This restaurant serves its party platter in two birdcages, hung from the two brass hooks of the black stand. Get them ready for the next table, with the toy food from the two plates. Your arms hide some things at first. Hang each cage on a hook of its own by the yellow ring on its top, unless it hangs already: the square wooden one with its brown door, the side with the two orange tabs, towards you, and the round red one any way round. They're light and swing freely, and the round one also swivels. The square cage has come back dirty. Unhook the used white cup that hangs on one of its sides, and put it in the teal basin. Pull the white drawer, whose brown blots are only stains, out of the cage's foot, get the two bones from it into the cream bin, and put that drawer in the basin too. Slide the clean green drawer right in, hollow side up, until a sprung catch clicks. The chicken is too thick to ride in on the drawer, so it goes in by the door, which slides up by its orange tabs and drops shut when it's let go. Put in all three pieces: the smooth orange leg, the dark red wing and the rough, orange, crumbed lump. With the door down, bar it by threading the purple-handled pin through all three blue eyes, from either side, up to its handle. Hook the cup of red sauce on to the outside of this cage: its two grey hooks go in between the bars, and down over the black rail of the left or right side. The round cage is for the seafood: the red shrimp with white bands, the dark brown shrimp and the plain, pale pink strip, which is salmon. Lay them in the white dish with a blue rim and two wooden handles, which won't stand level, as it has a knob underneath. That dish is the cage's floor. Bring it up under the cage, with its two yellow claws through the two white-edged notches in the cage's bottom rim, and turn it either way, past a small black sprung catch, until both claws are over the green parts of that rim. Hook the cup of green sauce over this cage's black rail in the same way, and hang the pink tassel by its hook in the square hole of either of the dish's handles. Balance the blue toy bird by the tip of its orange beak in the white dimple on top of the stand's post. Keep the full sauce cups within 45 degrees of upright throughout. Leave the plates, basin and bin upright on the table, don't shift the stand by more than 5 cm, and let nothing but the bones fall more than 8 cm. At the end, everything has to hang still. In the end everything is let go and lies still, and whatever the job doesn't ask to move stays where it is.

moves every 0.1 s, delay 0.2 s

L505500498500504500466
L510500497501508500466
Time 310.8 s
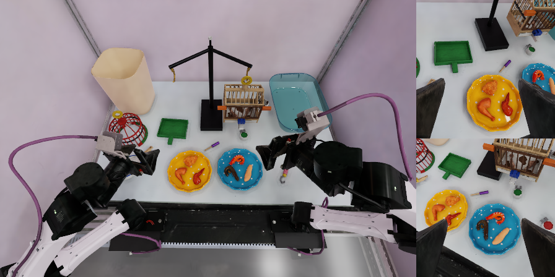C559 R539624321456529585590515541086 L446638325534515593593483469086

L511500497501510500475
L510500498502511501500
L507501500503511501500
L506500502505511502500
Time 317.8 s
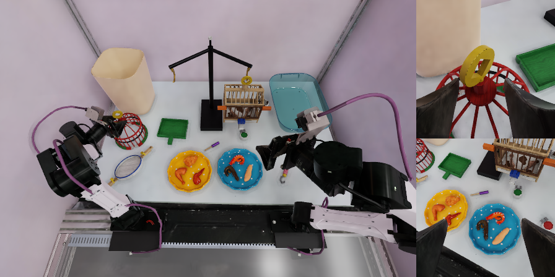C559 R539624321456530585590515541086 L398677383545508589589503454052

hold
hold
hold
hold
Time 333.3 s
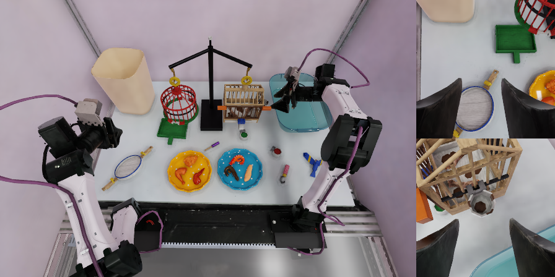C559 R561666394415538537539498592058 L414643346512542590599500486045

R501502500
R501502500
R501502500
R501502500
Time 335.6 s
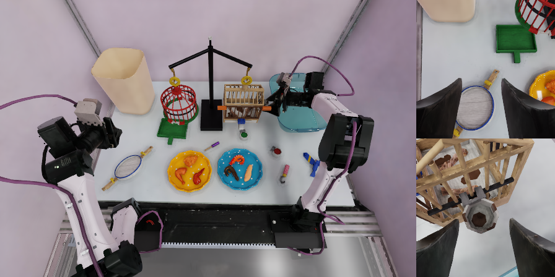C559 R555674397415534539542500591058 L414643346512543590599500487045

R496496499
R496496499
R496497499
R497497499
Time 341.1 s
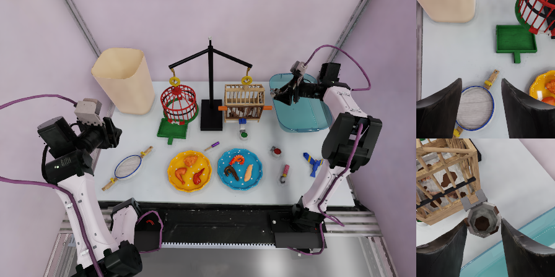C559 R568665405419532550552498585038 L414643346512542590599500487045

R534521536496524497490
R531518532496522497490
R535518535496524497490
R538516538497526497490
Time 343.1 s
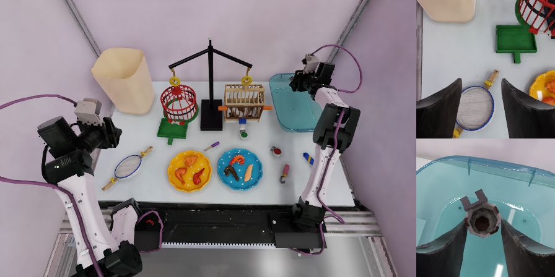C559 R603689444479543588597502522038 L414643346512542590599500487045

R505515512505507497490
R504509510505506497490
R502511507503505497490
R502513506502505497490
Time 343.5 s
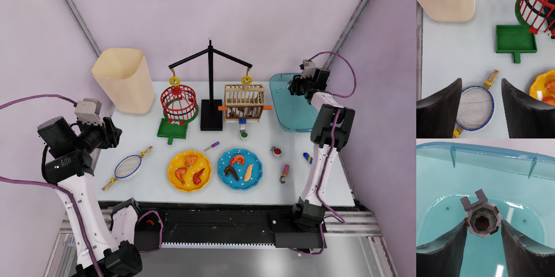C559 R604697446482543589598501519038 L414643346512542590599500487045

R501515505501505498490
R501516504501505498490
R501515504501505498490
R501511504501505498490
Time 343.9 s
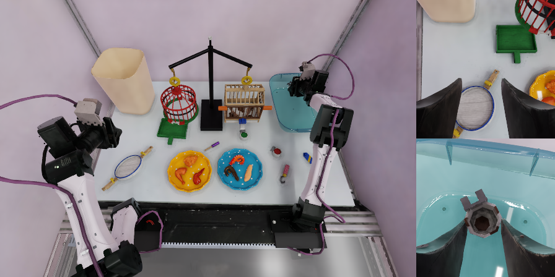C559 R605700447483542589598501519038 L414643346512542590599500487045

R502510504501505498490
R502510504501505498490
R501510504501505498490
R501509503501505498490
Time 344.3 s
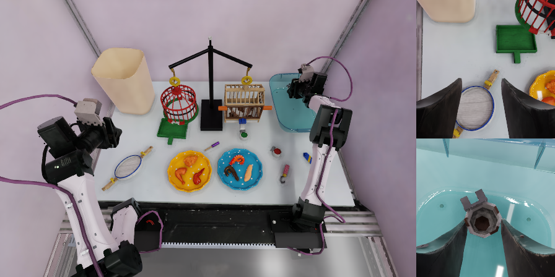C559 R604703447482543589598501519038 L414643346512542590599500487045

R501507503501505498490
R502505504501505498490
R502503505501505497490
R502503505501505497490
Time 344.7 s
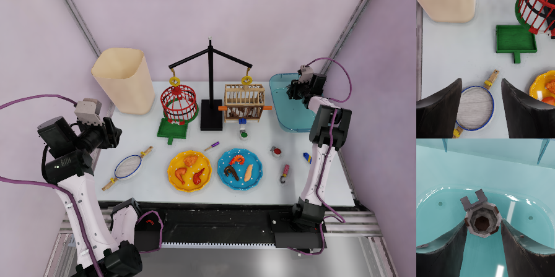C559 R604705446482543589598501519038 L414643346512542590599500487045

R501502504501504498490
R501501503501503499490
R502499502
R503500500
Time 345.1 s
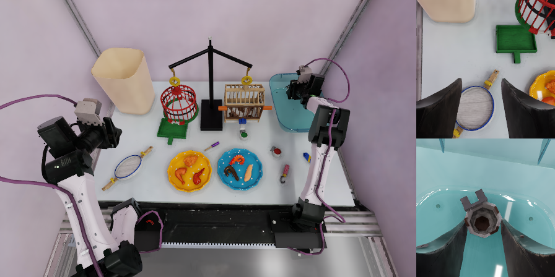C559 R604706447485543589599499516038 L414643346512542590599500487045

R502501499
R501502499
R501501499
R500501499
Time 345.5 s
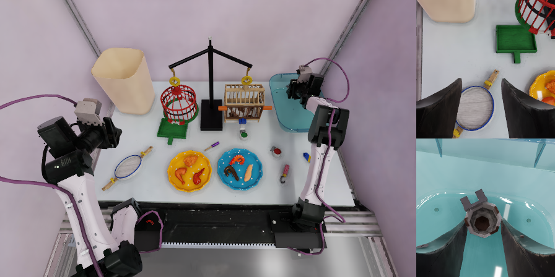C559 R605705448487542590599499515038 L414643346512542590599500487045

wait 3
R500501499500500500516 L499500502501496501500
R500501499500500500516 L498499504502493501500
R500501499500500500515 L503501506504490501500
L507503507505487501500
R500492500 L517505509506487500500
R500486499 L522506511507487499500
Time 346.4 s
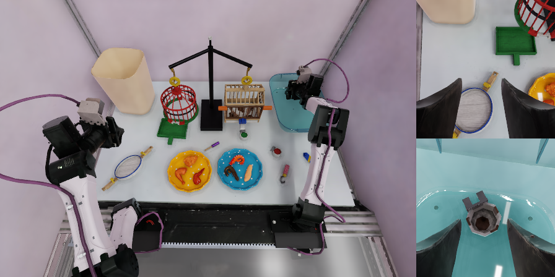C559 R605706447487543590599499515053 L416644347511541590599501488045

R500486499 L511502510506487499500
R502481497 L510502511507486498500
R503475495500500500500 L512499512508486498500
R503473495 L514500511508488498500
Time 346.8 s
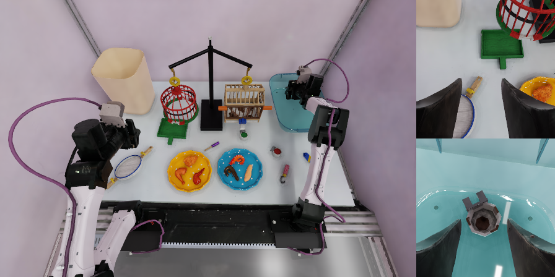C559 R605706447487543590599499515053 L428647349511539591599501488045

R501461495 L520500510508490497500
R500449495502500501500 L518499511509488496500
R500441496504500501500 L521501512508489496500
R498437493504500503500 L528504512507491496500
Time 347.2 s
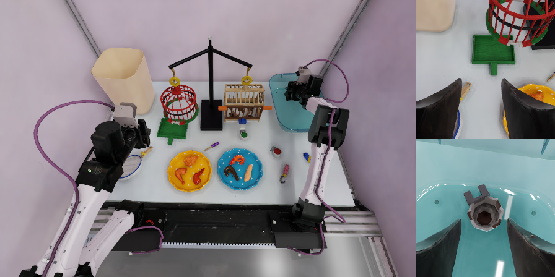C559 R604707446487546588599500515053 L437650351510535593599500489045

R496440490504499505500 L526504513507490496500
R494445486503499507500 L528505513508490496500
R496456488502499506500 L517501510507490496500
R494460484502499508500 L517501510507490496500
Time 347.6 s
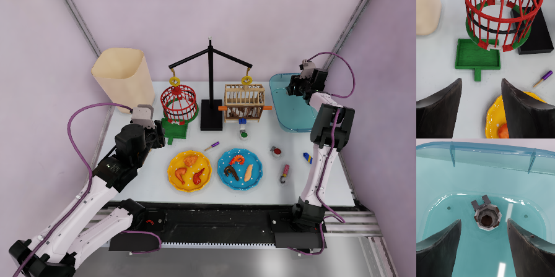C559 R603696445486543589599502514053 L450653353511532594599499488045

R492462481501499510500 L519501510507490495500
R488461475501498513500 L528507510506492496500
R491459482503498510500 L522507508505493497500
R490457480503498512493 L520506508505492497500
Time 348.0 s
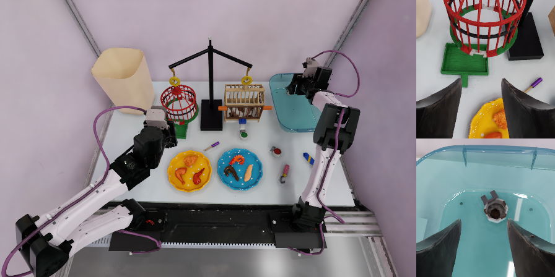C559 R602691440483544588599510514053 L460656355511529595599498490045

R488460477503498513493 L521504509506492496500
R485464470501498516494 L530508509506493497500
R488466477502498512500 L522506507505493497500
R489461480504497513500 L521503508505493497500
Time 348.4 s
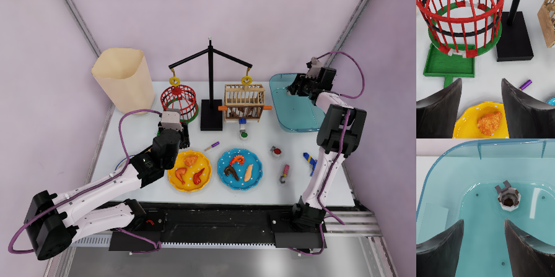C559 R599687434478544587597522513046 L470661357511528595599498490045

R489460479505497514500 L523498509506492496500
R486462473504497516500 L531501510506492496500
R486461470504497517500 L538503510506493497500
R486459471504497517500 L537502511507493496500
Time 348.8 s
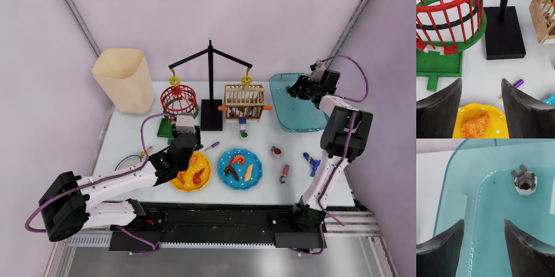C559 R595685426472543586593535513046 L479667358510528596599499490045

R485459472505496517500 L535500512508492496500
R485461471504496518500 L535500512508492496500
R485463470504496518500 L536501511507492496500
R486465470503496518500 L535501510507493496500
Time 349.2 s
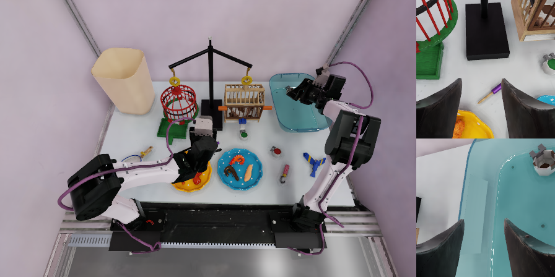C559 R592680417465539585585551512046 L493673360509526596599501490045

R485466469503496517500 L536501510507493496500
R485466469503496517500 L535503510506493497500
R485467469503496517500 L535503510506493498500
R485468469503495518500 L535505509506493498500
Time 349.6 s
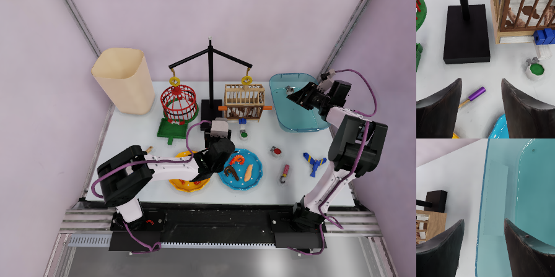C559 R589677408458534584575565511046 L506678362509523597600501491045

R485469469503495518500 L535506509506493498500
R485471469503496517500 L533506508505493499500
R483470465502496519500 L533506508505494499500
R481468462502496521500 L532506507505494499500
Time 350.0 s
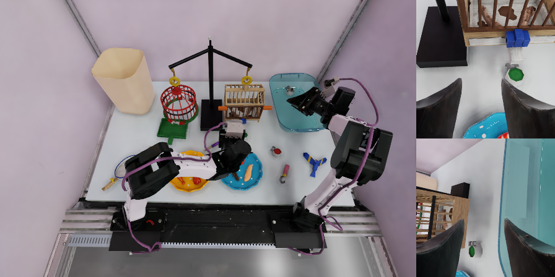C559 R585673399451528583562578511046 L519682365508519598600500492045

R479467460501496523500 L524504506504494500500
R477466461501496525500 L517503504503494500500
R473468465501496525500 L505498502503495501500
R471469468501496525500 L498496501502495501500
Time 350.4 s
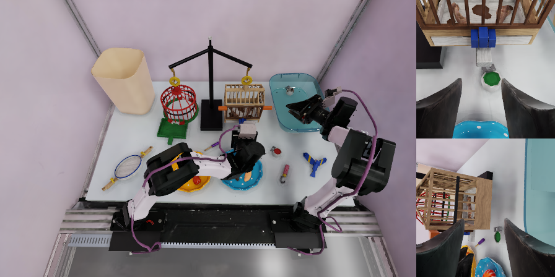C559 R580670388446520582544589508046 L531686367508517598600498492045

R479473479502497518500 L495496500502495502500
R479474484503497516500 L495497500502495502500
R478475488503497514500 L495497500502495502500
R475479486503496513500 L495497500502495502500
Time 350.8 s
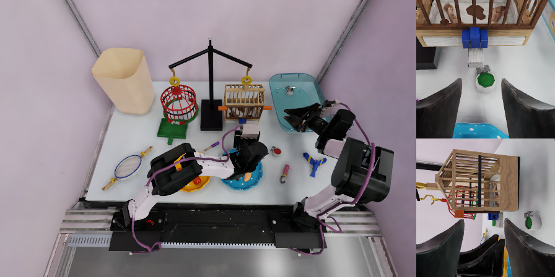C559 R574667379443510581522597504046 L533686368508516598600497493045

R482481490503497509500 L496497500501496502500
R486481494504499507500 L497498500501497502500
R488483496503499505500 L498499500
R487487496502499505500 L498502500
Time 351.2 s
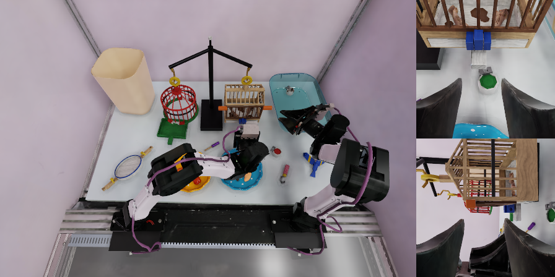C559 R568665376439504579509600503046 L532685368504514599600498496045

R487489496502499505500 L499503500
R491490497502500504500 L500503500
R491492499502501503500 L500502500
R491493500501501503500
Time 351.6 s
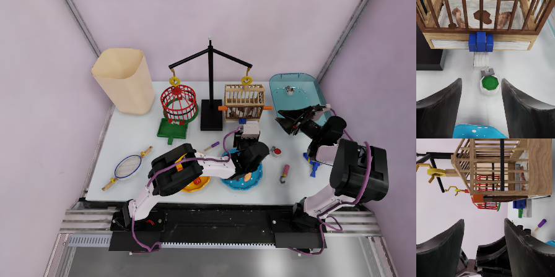C559 R564663374437500578503600502046 L531685368502514599600499498045

R492495501
R495496501
R498496502
R500496502
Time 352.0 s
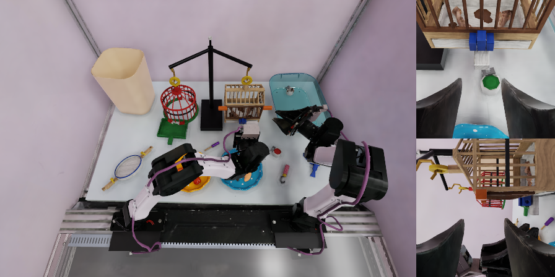C559 R561662374436498577500600502046 L531685368502514599600500498045

R500497502
R499497502
R499497502
R499497501
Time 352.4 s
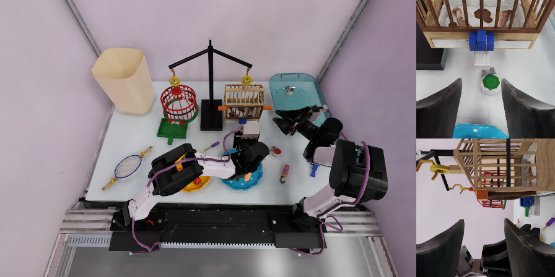C559 R561662374437498577500600502046 L531685368502514599600500498045

R500497501
R500497500
R500497500
R500497499
